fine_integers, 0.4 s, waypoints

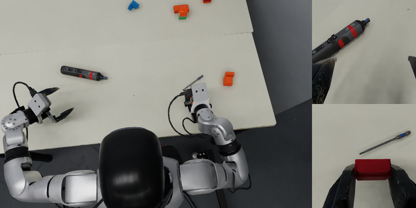R 275 -197 59, 75 9 -66, 12 -99 0, 30. L 286 248 91, 53 -73 -44, -84 -53 -14, 81. Camera 21 -33 880, 27 -4 -96, -9 -100 1
27466,-19711,5863,-28066,-1743,-12769,3049,28639,24816,9123,20230,-12268,13658,8127

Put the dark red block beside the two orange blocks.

29159,-32957,5079,-29030,1768,-13332,1908,28642,24815,9128,20241,-12278,13637,8177
